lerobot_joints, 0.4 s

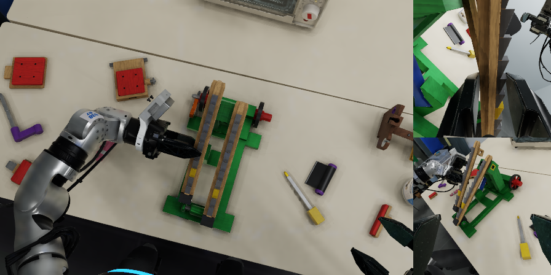R joints 32 -82 -55 10 78 41 82, 205 -273 219, 52 81 -25, 67 -58 -46, 81. L joints -64 46 -43 32 -80 51 -63, 298 15 114, -6 -100 -4, -58 0 82, 24. Camera 143 -40 808, 25 6 -97, 23 -97 0
{"right_j1.pos": 32.5, "right_j2.pos": -81.7, "right_j3.pos": -54.8, "right_j4.pos": 10.3, "right_j5.pos": 78.2, "right_j6.pos": 41.1, "right_j7.pos": 82.1, "right_grip.pos": 99, "left_j1.pos": -63.9, "left_j2.pos": 46.2, "left_j3.pos": -43.4, "left_j4.pos": 31.7, "left_j5.pos": -79.7, "left_j6.pos": 50.6, "left_j7.pos": -62.6, "left_grip.pos": 29}

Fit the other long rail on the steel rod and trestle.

{"right_j1.pos": 32.5, "right_j2.pos": -81.7, "right_j3.pos": -54.8, "right_j4.pos": 10.3, "right_j5.pos": 78.2, "right_j6.pos": 41.1, "right_j7.pos": 82.1, "right_grip.pos": 100, "left_j1.pos": -60.3, "left_j2.pos": 46.6, "left_j3.pos": -41.7, "left_j4.pos": 27.3, "left_j5.pos": -83.2, "left_j6.pos": 50.8, "left_j7.pos": -60.0, "left_grip.pos": 0}
